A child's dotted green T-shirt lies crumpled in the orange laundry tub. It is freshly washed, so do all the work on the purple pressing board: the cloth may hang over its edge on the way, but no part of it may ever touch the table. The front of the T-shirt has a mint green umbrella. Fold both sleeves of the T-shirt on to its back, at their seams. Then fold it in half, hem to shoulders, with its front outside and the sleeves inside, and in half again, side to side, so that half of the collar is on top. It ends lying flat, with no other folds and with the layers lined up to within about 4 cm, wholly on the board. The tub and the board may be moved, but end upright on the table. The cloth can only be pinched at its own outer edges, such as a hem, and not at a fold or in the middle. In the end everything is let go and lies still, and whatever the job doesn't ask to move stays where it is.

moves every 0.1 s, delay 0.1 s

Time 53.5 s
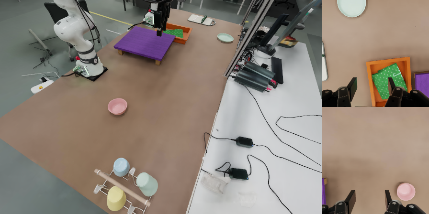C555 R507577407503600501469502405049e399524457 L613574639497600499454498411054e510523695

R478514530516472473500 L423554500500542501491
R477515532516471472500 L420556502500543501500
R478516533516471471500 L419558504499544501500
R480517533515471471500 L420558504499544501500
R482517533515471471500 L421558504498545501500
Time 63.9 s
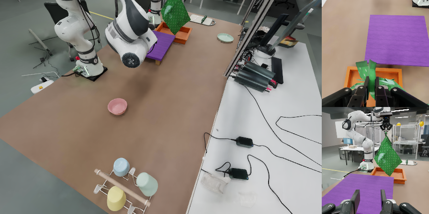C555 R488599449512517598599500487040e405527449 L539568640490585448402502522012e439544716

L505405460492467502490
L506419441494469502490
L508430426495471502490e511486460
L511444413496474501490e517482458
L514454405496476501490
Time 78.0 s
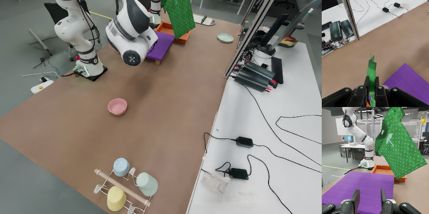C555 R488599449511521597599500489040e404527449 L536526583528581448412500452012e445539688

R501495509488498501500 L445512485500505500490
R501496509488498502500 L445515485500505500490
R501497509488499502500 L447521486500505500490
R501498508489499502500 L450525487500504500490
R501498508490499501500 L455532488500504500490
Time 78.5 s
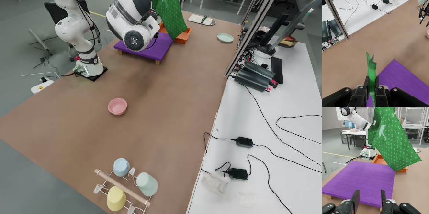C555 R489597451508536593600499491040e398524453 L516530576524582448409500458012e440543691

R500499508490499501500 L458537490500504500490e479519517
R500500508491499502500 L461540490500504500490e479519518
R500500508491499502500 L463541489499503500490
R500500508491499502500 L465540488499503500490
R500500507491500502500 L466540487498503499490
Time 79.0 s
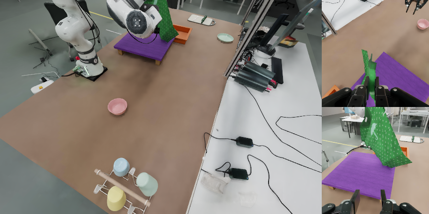C555 R489596453506548588600499494040e393523455 L498543571519584450407500464012e434548694

R499500508491500502500 L467540487498503499490
R499500508491500501500 L468541487498503499490
R499500508491499501500 L471542488498503499490
R499501509491499501500 L473543488499503499490
R498501509491499502500 L474544488499503499490
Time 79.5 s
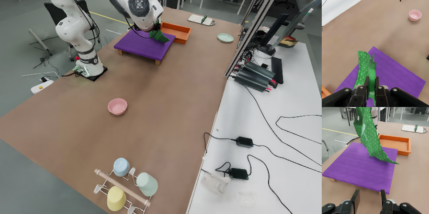C555 R490595454505559581600498495040e389522458 L483558566515586451405499470012e430553697

R498501509491499502500 L475545488499504499490
R498501509491499502500 L476545488499504498490e491512512
R499501509491499502500 L476545488499503498490e492511512
R499502508492500502500 L476544488499503499490
R499502507494500502500 L475544488499503500490
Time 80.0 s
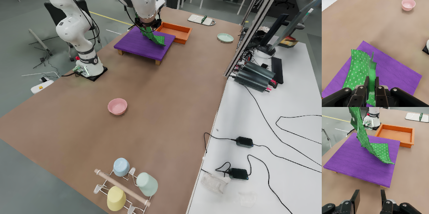C555 R490594457502569573600499498040e385521460 L471574560511588454403500476012e427557698

R499503506496500501500 L475543487500504500490
R498504505497500501500 L475543487500503499490
R498505504 L475542486500503499490
R498505504 L474541485500503499490
R498505504 L474540483500503499490
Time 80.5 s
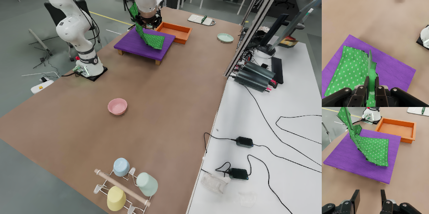C555 R490594457502573569600499498040e383521461 L458591556507590458402499482012e426559698

R498505504 L474539482500503498490
R498505503 L475539480501503498490
R498503502 L477540478501503498490
R498501501 L479541477501502498490
L481543477501502498490
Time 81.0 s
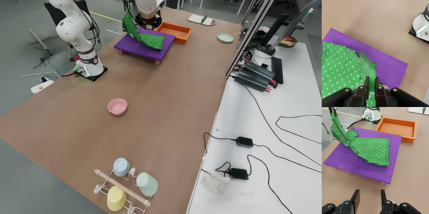C555 R490595458501573569600500498040e383521461 L444607552503593463401498488012e424562695

L484545478502502498490e497512479
L487547479503502498490e497512478
L489549480503502498490
L489550481504502498490
L490551481504502498490
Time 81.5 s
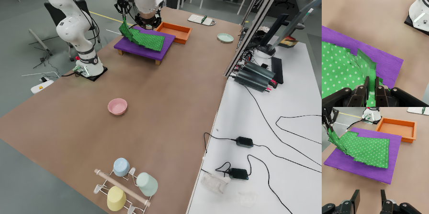C555 R490595458502573569600500498040e382521461 L434624548501595470400498492012e424565688

L490552481504502498490
L490552480504502498490
L491554480504501497490
L490553479503501497490
L489553478503500497490
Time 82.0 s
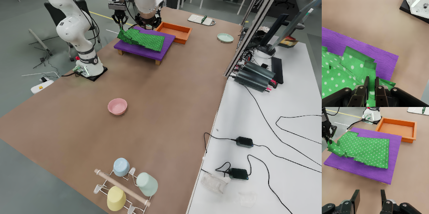C555 R489595458502573569600500498040e382521461 L426642545498598479400497496012e424569679

L489550478503500496490
L488547477503499496490
L490543478503499496490
L492541480504499497490
L495537482503499497490
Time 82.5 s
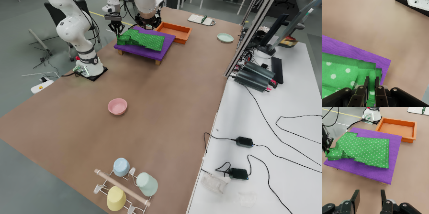C555 R489595458502573569600500498040e382521461 L417656540497599485400497497012e425577671

L498533484502499497490
L501527486502499497490
L503523489501499497490
L506518491500499497490
L508515492500499497490
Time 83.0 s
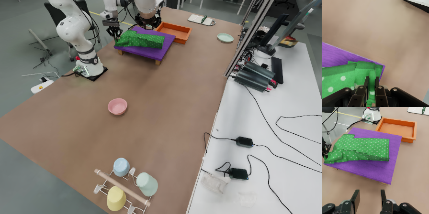C555 R489595458502573569600500498040e382521461 L412663538498599488400497497012e426582665

L510513493500499497529
L511512493500499497529
L512512493500499497528
L512512494499499497519
L511512495499499497511
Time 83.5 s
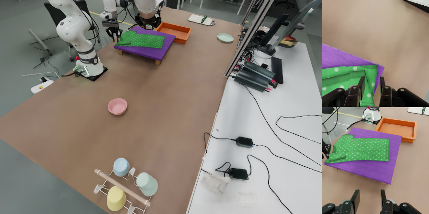C555 R489595458502573569600500498040e382521461 L412664537498599488400498496034e426583664

L507508496
L503504497
L501499497
L500496497
L500496498
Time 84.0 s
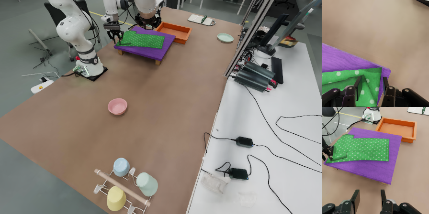C555 R489595458502573569600500498040e382521461 L415668536501599489400500496040e426585663

L500497499
hold
hold
hold
hold
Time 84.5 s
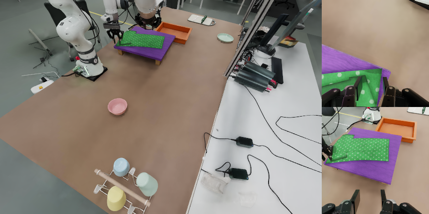C555 R489595458502573569600500498040e382521461 L415667535501599487400500496040e426585663

hold
L500501502
hold
L501501502
hold
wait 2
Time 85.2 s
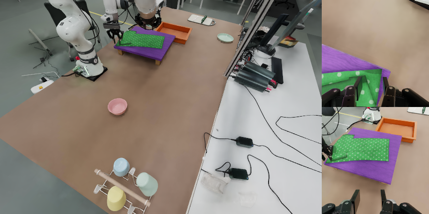C555 R489595458502573569600500498040e382521461 L415667536501599487400500496040e426585663

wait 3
L499492500
L499484501
R498502503500501501500 L500466505501499501500
R496504506499503501500 L500449510501497501500
R481516524495511505500 L505451528503488502500
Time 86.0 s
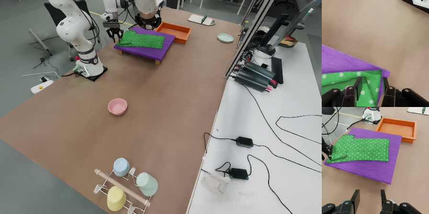C555 R489595458502573569600500498040e381521461 L415663535501599486400500495040e426584664

R466528542490519508500 L510461546505479502500
R451536559487525510500 L515477559506472502500
R440538568485528509500 L518489566506469501500
R433539568484530509500 L520496568506468501500
R431541564483531508500 L521497568506467501500
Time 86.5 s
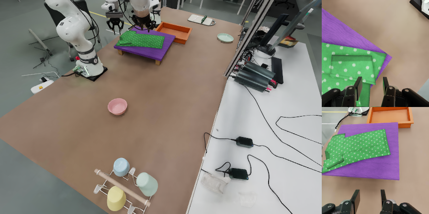C555 R481605474506580559596512474040e366522467 L416652547500599487405496468040e423577676

R432543559483531508500 L522497567506467502500
R435545556483532508500 L522495566506467502500
R438545555483533508500 L521494565506467502500
R441545555484533507500 L519494564506467503500
R443544553484533507500 L518494564506467503500
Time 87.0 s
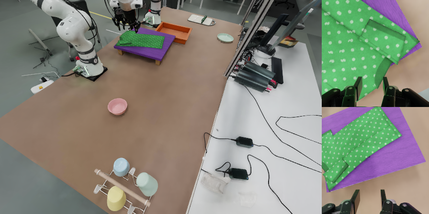C555 R459620500509592538578517440040e337533478 L422651568503600491426496433040e419575694

R446543551484533507500 L518495564506467503500
R449542549484532506500 L517495563505467503500
R451542548484532507500e468534513 L516496562505467503500e508488547
R456539544486529506500e480525514 L515496557505470502500e509490544
R460535540488527507500 L513496554505472502500
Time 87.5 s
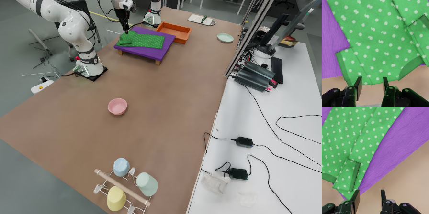C555 R439635522507599514549509413040e322545483 L428650588502600495460496408040e419573710

R467528534490522507500 L512496546505477502500
R472522530492519507500 L511496539504481501500
R479517523495515506500 L509496530504486501500
R485514517497512506500 L507497524503489500500
R492509509498508505500 L505497516503493500500
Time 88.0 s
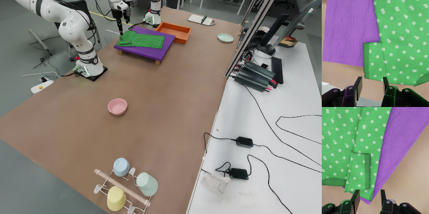C555 R427644535504600501527500404040e319549486 L431650601500600497485497401040e422571721

R496507503499505504500 L503497512503496499500
R499505501500504503500 L502497508503498499500
R499504499500503503500 L501497507
R499504499500503502500 L501497507
R499504499500503502500 L501497507
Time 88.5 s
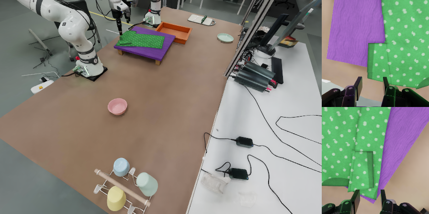C555 R426645537502600500523500403040e320548487 L432650603499600498489498401040e422571723

R499503499 L501497505
R500502499 L502498503
L501499502
hold
hold
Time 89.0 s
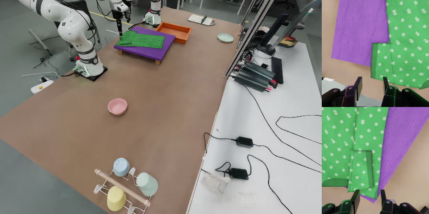C555 R426646536500600500521500402040e321548489 L432649605499600500490500401040e422571723

hold
hold
hold
hold
hold
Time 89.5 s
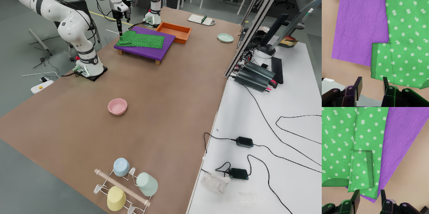C555 R426646537500600500521500402040e321548489 L432649605500600500490500401040e422571723

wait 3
R507513503499502500492 L506512499
R514527505499504500492 L512525499500498501500
R521537508500505500494 L516535499
R522535508500505500500 L516535497
R518531508501504501500 L513535494497499501500
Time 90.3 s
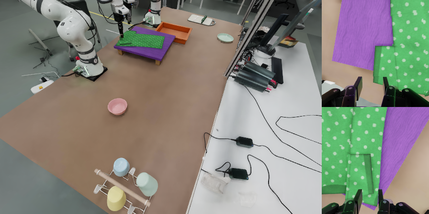C555 R428652537501600498517498402031e323548493 L434654606501600502492502400040e422572723

R514527509502503501500 L510531492497500501500
R510525509502501501500 L507528492496500501500
R508524508 L506526492496501502500
R507519507502500501500 L505521492496501502500
R506517506 L505519492497502502500
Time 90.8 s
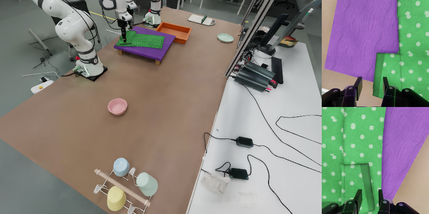C555 R432662538500600498513498401032e331545501 L437664606502600503494503400040e420575721

R505516505 L504517492497502502500
R505516505 L503518492496502502500
R504516504502498499500 L502519492496502502500
R504516504502498499500 L502520492496502501500
R505514503502497499500 L503518492496502501500
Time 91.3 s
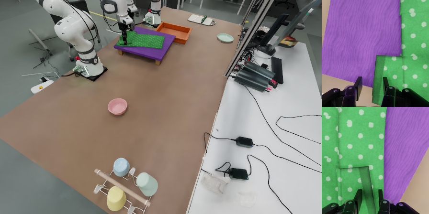C555 R432667539500600498511498401032e335543504 L437669606501600503494503400040e419577720

R504511502502497500500 L503514492496502501500e499501496
R503508499501497500500 L503512492497502501500e499499496
R502506498 L504511493497502501500
R502505498 L503511493497502501500
R502505498 L503511493497502501500
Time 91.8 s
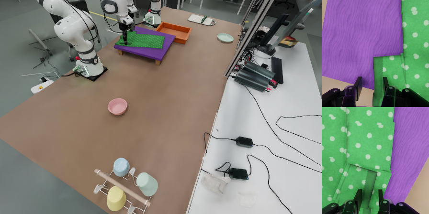C555 R433668540500600499511499401032e336543504 L437670606501600502494502400040e419577720

R502504498 L503510493497502501500
R502504497501497500468 L503510493497502501460
R501504497501497500468 L503510493497502501460
R501504497501497500471 L503510494498502502462
R502505494500498500482 L502511497499502502472
R500505496500497500488 L502511500500501502480
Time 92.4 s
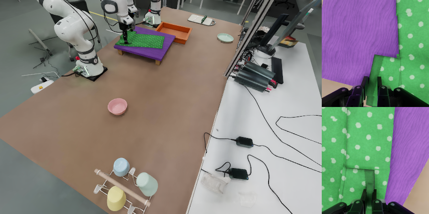C555 R433667540500600500511500401012e336543504 L437670605501600500494500400016e419577720

R500505496500497500488 L505511500500501501488
R500505496500497500488 L504511500500501501488
R500504496 L504511500500501501488
R500504496 L504511500
R499504496 L504511500
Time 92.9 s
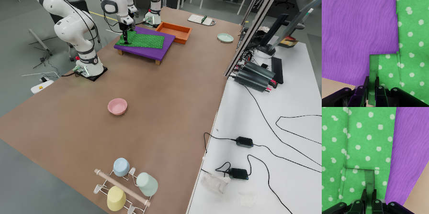C555 R433668540500600500513500401012e337542504 L437670605501600500493500400012e419577720

R499504496 L504511500
R499504496 L504511500
R499504496 L504511500
R499503496 L504510500
R499503496 L504509500
R499503496 L504508500
R500500500500500500490 L500500500500500500490
hold
R500499500
R500498500
R500497499
R500497499
R500497499
R500497499
R500497499
R499497499
R499497499
R499497499
R499497499
R499497499
R500493500 L501499501
R500489501 L501497501
R500479503500501500490 L502493502
R500469505 L502489503
R500457508499503500490 L504484504500501501490
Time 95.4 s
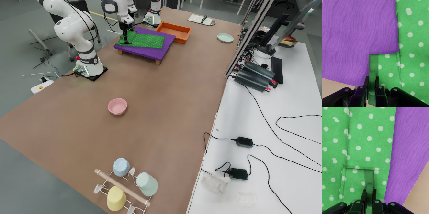C555 R434666541500600501513501401012e336542503 L437670605502600500493500400012e419576720

R500448510499505500490 L504480506499502502490
R500443509498507499490 L507480511500503502490
R498440507498509498490 L509481517500505502490
R496440505498511497490 L512484523500507502490
R494440503498512497490 L514486527501508503490
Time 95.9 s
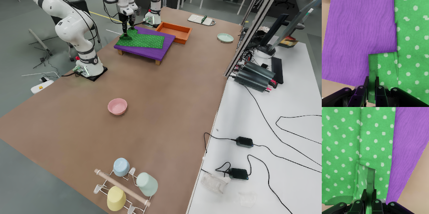C555 R434650544497600502508502400012e333543499 L440666606502600500491500400012e421574722

R491444499497516497490 L520488533501510503490
R488449496497520498490 L526489538501512503490
R484471489497522498490e471521488 L529491541501513503490
R482492484497523498490 L529492543501514503490
R482514479497520498490 L524494538500512502490
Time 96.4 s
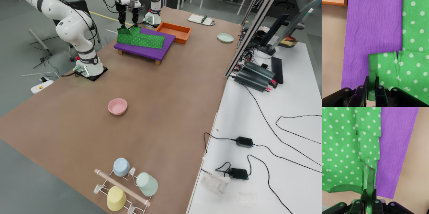C555 R431636545498600502488501401012e325547496 L449663615502600500479500402012e424572730

R482529477498517498490 L519495532500510502490
R485537479499513497490 L513496524500508502490e514495524
R490541481500510496490 L510496517499507502490e511496518
R494538484500508496490 L506497511499505502490
R496534487500506496490 L504497508499504503490
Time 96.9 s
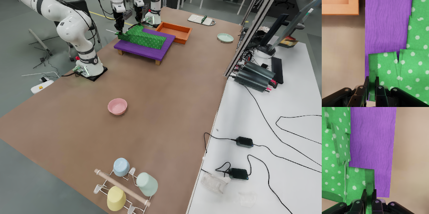C555 R425648539496600500472499404012e320551495 L456663625502600501470502405012e428571738

R498526490500505496490 L502497506499503503490
R499521493500504496490 L501497505498503503490
R499515496501503497490 L500496504498503503490
R499510499501502497490 L498496503498503503490
R500505501501502498490 L497496503498502503490
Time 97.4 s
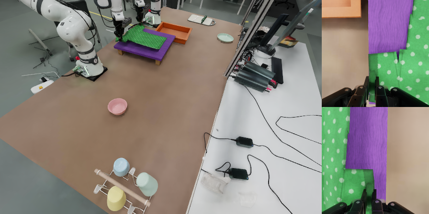C555 R424659534498600498468498405012e319553495 L457664626502600501468502405012e429570739

R500501502 L497495502498502503490
R500499503 L497495502498502503490
R500498503 L497496501499501503490
R500498503 L497498501
R500498503 L498499500
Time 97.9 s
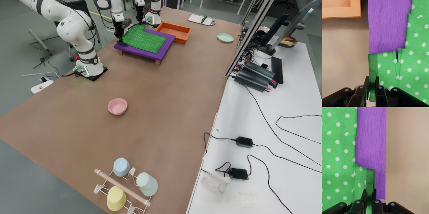C555 R424660534499600498468498405012e319553495 L457663627501600500467501406012e430570740

R500498502 L498500499
R499499502 L498501499
R499499501
hold
hold
